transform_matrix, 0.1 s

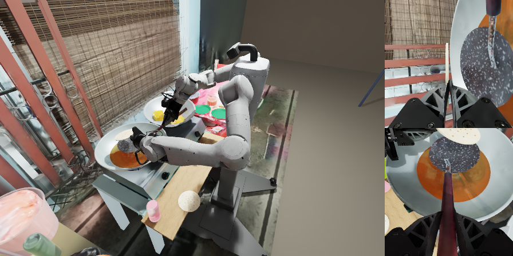R 353 266 501, 37 41 -83, 74 -67 -1, 20. L 459 420 497, 91 -29 -30, -29 9 -95, 3. Camera -119 907 1103, 33 -71 -62, -91 -42 0
right matrix: 0.564 0.738 0.370 0.353 0.611 -0.675 0.415 0.266 0.556 -0.008 -0.831 0.501; gripper: 0.020
left matrix: -0.307 -0.287 0.907 0.459 -0.952 0.094 -0.292 0.420 -0.001 -0.953 -0.302 0.497; gripper: 0.003

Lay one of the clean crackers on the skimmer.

right matrix: 0.565 0.738 0.369 0.353 0.610 -0.675 0.415 0.266 0.556 -0.009 -0.831 0.501; gripper: 0.000
left matrix: -0.305 -0.289 0.908 0.459 -0.952 0.093 -0.290 0.421 -0.001 -0.953 -0.303 0.482; gripper: 0.000
